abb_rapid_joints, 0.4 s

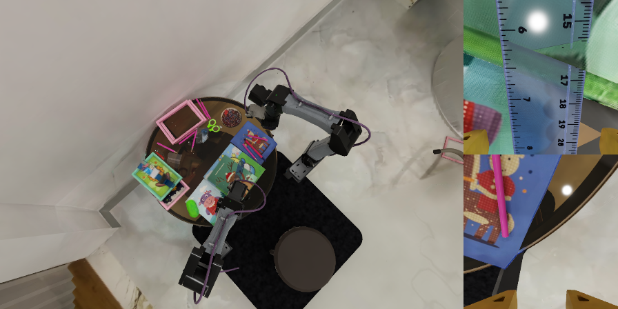R joints 11 84 66 -73 0 -22, 235 -264 120, -1 0 -100, 54 -84 0, 23. L joints -67 88 45 -48 0 -10, 88 99 19, 0 1 -100, -84 -54 -1, 57. Camera 70 111 1176, 16 -15 -98, -68 -73 0
T_ROB_R: MoveAbsJ [11.2,84.0,66.2,-73.0,0.0,-21.5], vmax, fine, tool0;
T_ROB_R: g_MoveTo 22.5;
T_ROB_L: MoveAbsJ [-67.4,87.5,45.4,-48.3,-0.2,-10.0], vmax, fine, tool0;
T_ROB_L: g_MoveTo 57.3;

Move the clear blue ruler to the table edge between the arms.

T_ROB_R: g_MoveTo 23.9;
T_ROB_L: MoveAbsJ [-67.4,87.5,45.4,-48.2,-0.2,-10.0], vmax, fine, tool0;
T_ROB_L: g_MoveTo 0.0;
